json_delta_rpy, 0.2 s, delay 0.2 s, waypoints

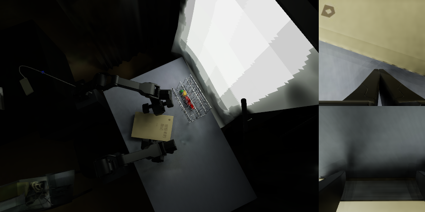R 320 -236 22, 16 25 -95, -84 54 0, 69. L 412 -66 21, 5 -44 -90, -96 22 -17, 0. Camera 293 -323 1193, 11 24 -96, 91 -42 -1

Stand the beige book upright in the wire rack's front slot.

{"right": {"position": {"x": 3.2, "y": 4.7, "z": 0.2}, "rotation": {"roll": 0.0, "pitch": 0.0, "yaw": -0.1}}, "left": {"position": {"x": -4.5, "y": -4.9, "z": -0.3}, "rotation": {"roll": 0.0, "pitch": 0.1, "yaw": 0.5}}}
